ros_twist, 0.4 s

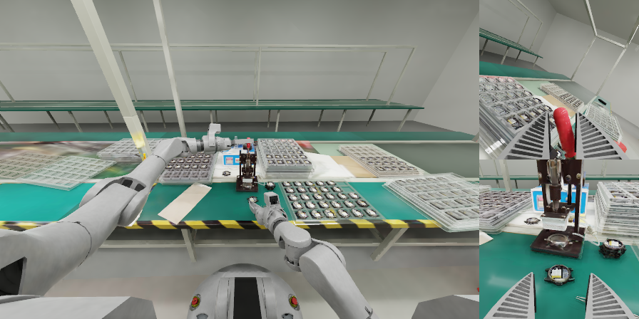R 391 -67 64, 88 18 -43, 20 -98 0, 73. L 582 -25 298, 38 -92 -8, -80 -37 47, 35. Base. Camera -121 25 597, 86 0 -50, 0 -100 0

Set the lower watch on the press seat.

right_twist: {linear: {x: 0.007, y: 0.025, z: -0.005}, angular: {x: 0.01, y: -0.01, z: -0.01}}
right_gripper: {position: 0.073}
left_twist: {linear: {x: 0.000, y: 0.000, z: 0.000}, angular: {x: 0.00, y: 0.00, z: 0.00}}
left_gripper: {position: 0.035}
cmd_vel: {linear: {x: 0.000, y: 0.000}, angular: {z: 0.000}}
